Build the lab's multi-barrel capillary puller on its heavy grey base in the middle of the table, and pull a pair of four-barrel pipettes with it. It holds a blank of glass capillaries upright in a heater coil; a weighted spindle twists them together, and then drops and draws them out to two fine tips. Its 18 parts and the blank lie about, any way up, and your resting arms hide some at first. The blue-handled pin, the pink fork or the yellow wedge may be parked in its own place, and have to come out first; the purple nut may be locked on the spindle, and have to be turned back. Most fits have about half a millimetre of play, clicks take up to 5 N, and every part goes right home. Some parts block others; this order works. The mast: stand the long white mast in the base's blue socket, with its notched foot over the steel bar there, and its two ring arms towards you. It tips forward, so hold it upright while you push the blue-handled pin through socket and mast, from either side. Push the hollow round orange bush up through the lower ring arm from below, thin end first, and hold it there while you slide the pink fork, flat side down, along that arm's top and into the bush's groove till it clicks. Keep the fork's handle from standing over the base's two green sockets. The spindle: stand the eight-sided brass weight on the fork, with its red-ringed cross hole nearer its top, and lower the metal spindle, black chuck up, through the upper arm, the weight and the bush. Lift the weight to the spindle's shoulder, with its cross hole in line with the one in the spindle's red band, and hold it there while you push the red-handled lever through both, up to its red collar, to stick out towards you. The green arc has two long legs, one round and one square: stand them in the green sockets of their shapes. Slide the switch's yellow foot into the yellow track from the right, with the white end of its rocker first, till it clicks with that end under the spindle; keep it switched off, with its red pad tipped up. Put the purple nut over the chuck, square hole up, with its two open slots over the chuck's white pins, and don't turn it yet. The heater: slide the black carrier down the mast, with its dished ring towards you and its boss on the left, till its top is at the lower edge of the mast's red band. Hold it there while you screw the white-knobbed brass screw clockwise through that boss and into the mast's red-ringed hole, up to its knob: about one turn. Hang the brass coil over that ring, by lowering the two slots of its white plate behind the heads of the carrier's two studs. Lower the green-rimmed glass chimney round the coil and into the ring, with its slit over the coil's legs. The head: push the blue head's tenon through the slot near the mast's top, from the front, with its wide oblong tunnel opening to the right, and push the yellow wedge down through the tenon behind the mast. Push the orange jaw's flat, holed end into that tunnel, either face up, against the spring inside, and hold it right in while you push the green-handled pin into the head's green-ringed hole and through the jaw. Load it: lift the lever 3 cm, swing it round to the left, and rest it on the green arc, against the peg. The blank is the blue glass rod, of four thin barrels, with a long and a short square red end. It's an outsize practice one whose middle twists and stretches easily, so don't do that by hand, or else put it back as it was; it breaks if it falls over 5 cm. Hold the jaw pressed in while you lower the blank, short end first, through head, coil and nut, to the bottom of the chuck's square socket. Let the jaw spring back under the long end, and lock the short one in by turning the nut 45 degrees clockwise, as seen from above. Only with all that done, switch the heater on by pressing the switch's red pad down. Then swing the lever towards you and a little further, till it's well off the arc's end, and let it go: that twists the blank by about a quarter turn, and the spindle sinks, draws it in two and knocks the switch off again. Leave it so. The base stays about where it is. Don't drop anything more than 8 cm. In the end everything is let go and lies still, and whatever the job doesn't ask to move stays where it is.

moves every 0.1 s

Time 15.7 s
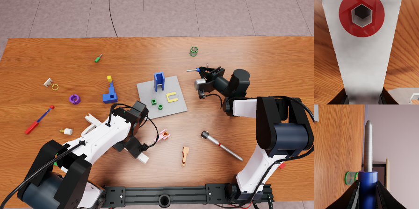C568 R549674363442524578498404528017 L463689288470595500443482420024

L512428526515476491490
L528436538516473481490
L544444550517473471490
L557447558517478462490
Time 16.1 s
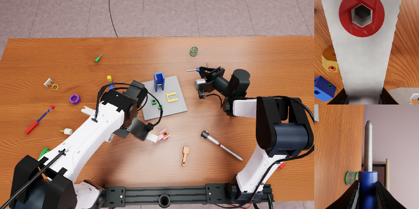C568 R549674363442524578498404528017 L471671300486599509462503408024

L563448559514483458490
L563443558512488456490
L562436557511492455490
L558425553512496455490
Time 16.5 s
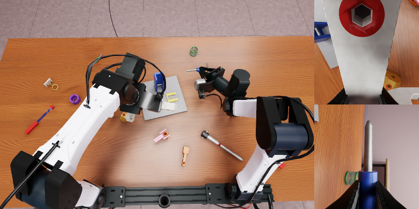C568 R549674363442524578498404528017 L488657320524594524481528406024

L555416550513499455490
L550410544511502456490
L545406539510503456490
L536417532503501457490
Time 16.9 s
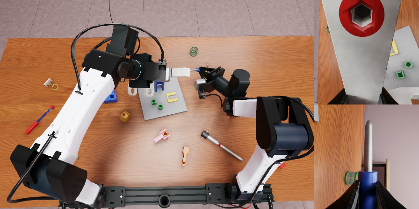C568 R549674363442524578498404528017 L501636337557574536497545411024

L528427526495498457490
L520440520486498459490
L515446517482498461490
L510447514481499463490
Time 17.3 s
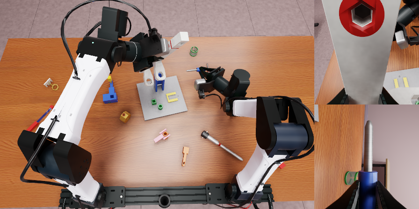C568 R549674363442524578498404528017 L505626347577554533518531407024

L507445512480501464490
L504448507482503467490
L502453503483505470490
L502471497488506478490
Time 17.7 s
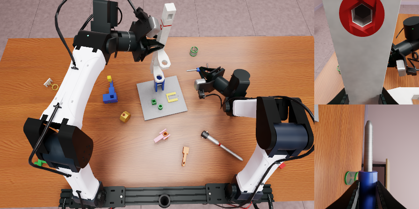C568 R549674363442524578498404528017 L505620354589537528527507404024

L503485493493506484490
L503498490496505489490
L501509488496505493490
L500497488498504494490
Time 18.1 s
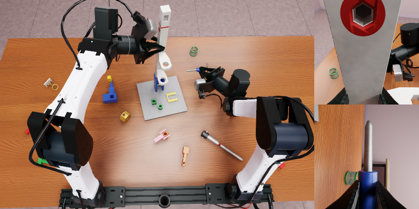C568 R549674363442524578498404528017 L506625354592530524525501403024

L500488490500503495490
L501487490500503496490
L501487490500503497490
L501487490500503497490
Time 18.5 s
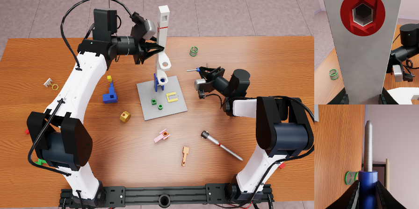C568 R549674363442524578498404528017 L506625354592529524525501403024

L501487490500503497490
L501487490500503497490
L501487490500503497490
L501487490500503497490
L501487490500503497490
L501487491500502497490
L501488492499502497490
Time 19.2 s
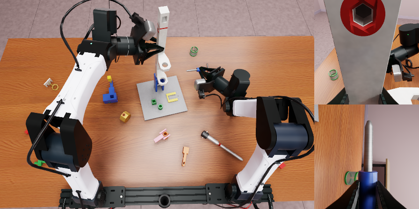C568 R549674363442524578498404528017 L505624353593529523524500403024

L501488493499502497490
L501488497
L500488498
L500489499503500500490
